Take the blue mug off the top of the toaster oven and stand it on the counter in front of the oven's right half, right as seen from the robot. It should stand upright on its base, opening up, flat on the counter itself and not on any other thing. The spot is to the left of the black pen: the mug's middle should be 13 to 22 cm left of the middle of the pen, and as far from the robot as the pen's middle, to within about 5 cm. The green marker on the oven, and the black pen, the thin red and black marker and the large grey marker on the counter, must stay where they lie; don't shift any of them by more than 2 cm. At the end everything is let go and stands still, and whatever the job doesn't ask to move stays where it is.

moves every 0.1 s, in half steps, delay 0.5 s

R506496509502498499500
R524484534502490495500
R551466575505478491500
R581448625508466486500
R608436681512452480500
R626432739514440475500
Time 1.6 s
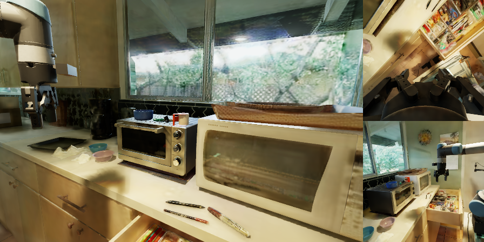C509 R406523363500600503533502406085

R600448699511450479500
R600456738512444476500
R594470773515440473500
R570480724511452479500
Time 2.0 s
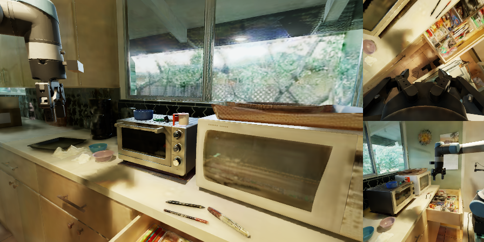C509 R412519370503600505540503408085

R564494763514446475500
R548510788515442473500
R534514734511452479500
R520526754512450476500
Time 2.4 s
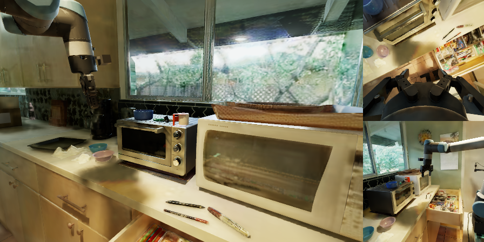C509 R425512396511599512560503420085

R504538756512450476500
R499534700510460481500
R489542698510462481500
R482544673509466484500
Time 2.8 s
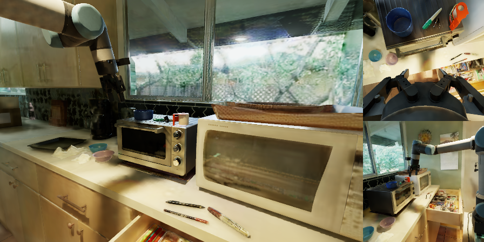C509 R434510428518596521577500436085

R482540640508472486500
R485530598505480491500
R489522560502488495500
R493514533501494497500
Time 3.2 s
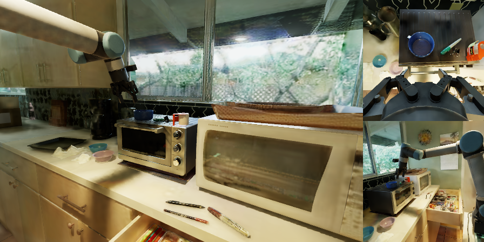C509 R436513456522593530588495452085

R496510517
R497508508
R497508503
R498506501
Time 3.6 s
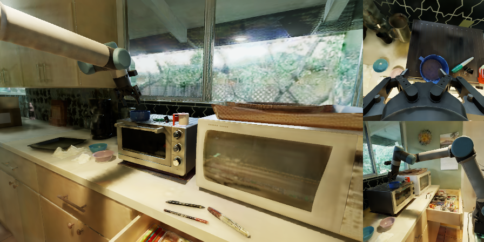C509 R434517474523590536592491463085

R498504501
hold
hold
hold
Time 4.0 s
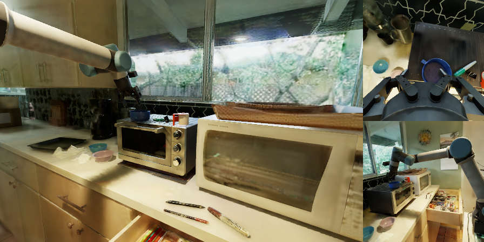C509 R434517477523590537593491464085

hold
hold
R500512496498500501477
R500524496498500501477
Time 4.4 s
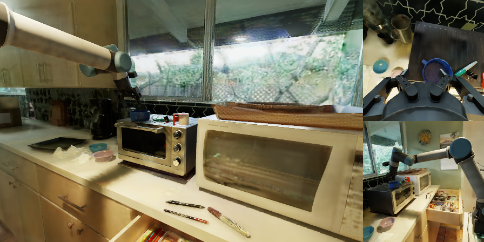C509 R434518477523590537593491464085

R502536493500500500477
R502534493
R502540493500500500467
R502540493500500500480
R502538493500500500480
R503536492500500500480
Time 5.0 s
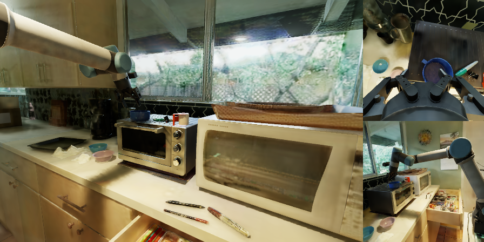C509 R433519477523590536593491465080

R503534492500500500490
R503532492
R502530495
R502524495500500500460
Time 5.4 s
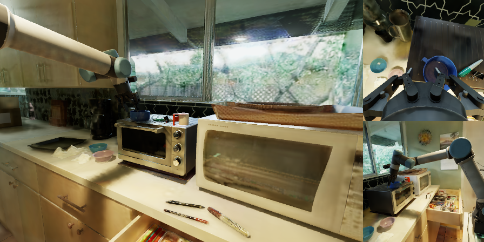C509 R433524476523590536593490465057

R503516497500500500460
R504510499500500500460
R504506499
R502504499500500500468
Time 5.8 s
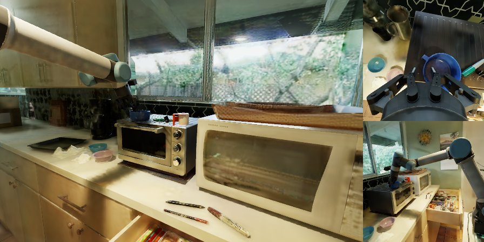C509 R433528475523590536593490465042

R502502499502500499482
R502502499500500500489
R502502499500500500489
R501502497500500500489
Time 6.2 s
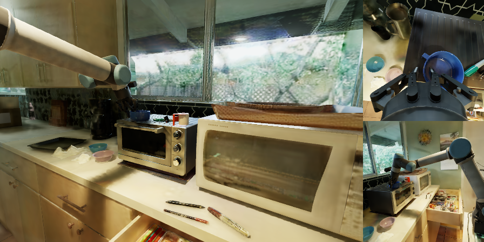C509 R433530475523590536593490465025

hold
hold
hold
hold
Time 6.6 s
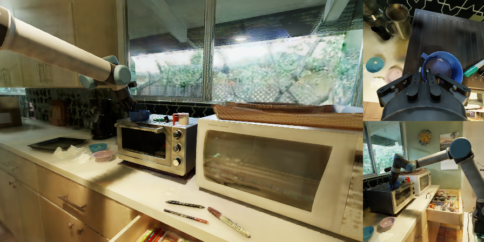C509 R434530475523590536593490465011

R501490497
R501478497
R501466497
R499456498
R500446500
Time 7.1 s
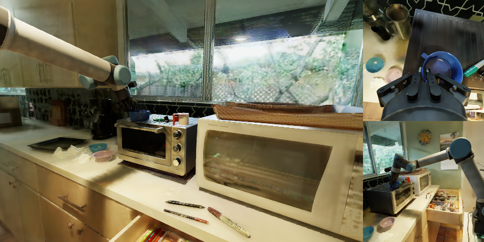C509 R434530475524590537593490465011

R500452500
R500460500
R500468500
R500474500
R501478502
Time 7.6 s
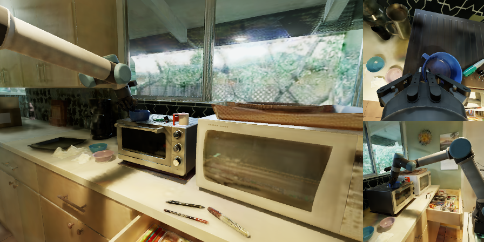C509 R434529475523591536593490465010

R501482502
R501486502
R500492500
hold
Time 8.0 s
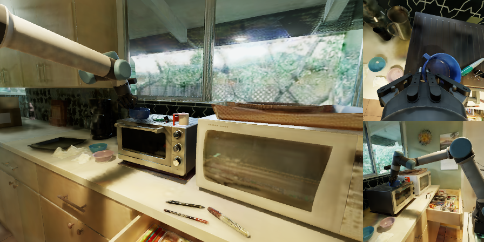C509 R434526475523591535593490465010

hold
R500504500
R500506500
R500506500
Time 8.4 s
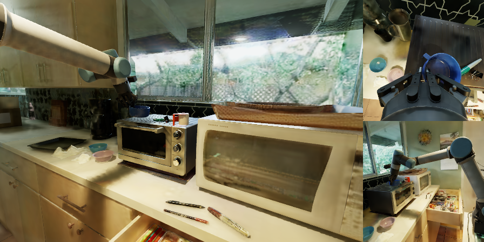C509 R434523475523590536593490465010

R500506500
R500506500
R500504500
R500504500
hold
R503500486
R506494450
R512486399499500498490
R514478338499500496490
R508478284499500492490
R497488246498500490490
R492492293499500492490
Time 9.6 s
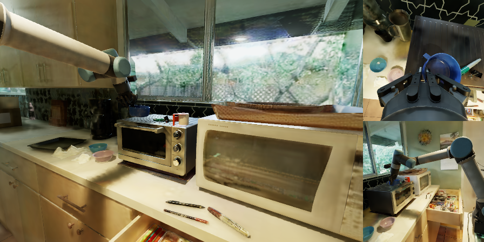C509 R434523474523590536593490465010

R480506289499500492490
R470520297499500492490
R464528308500500494490
R466528342
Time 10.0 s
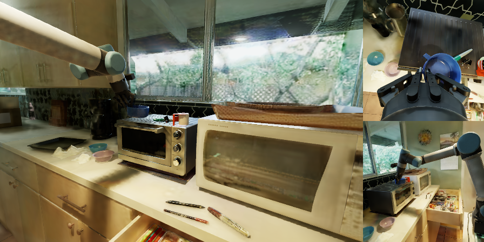C509 R435522457524590536593489465010

R475520392
R483512436
R491504467
R496500484
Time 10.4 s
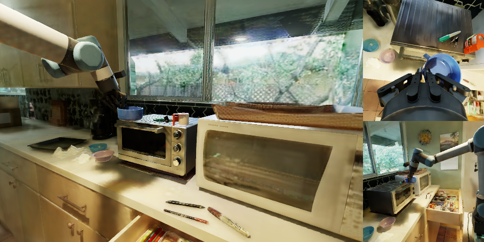C509 R434522431527590535592485465010

R497496493
R499496496
hold
hold
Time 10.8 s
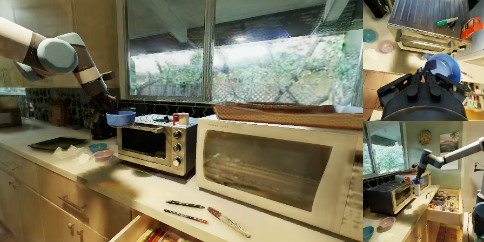C509 R430526416529589535592484465010

hold
hold
hold
hold
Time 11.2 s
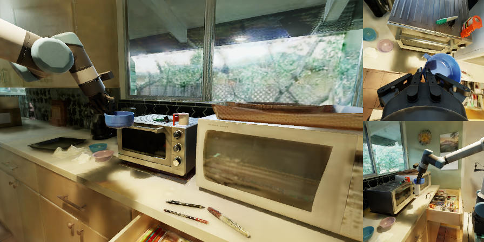C509 R430526414529589535592484465010

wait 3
R506512504
R525540509
R550582519
R580630522
R600678521
R615718513
R590678505
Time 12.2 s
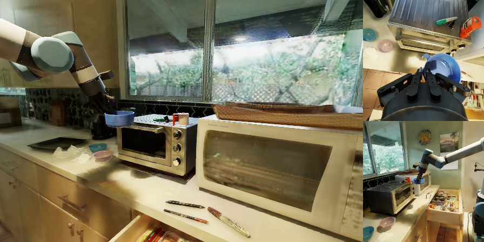C509 R430525414529589535592484465010

R590694493
R584702480
R580714469
R570710460
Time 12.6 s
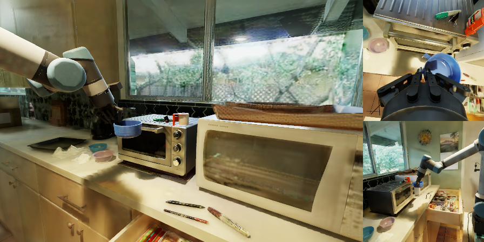C509 R438539417529589535592484465010

R553686455
R536642460
R521596470
R512556480
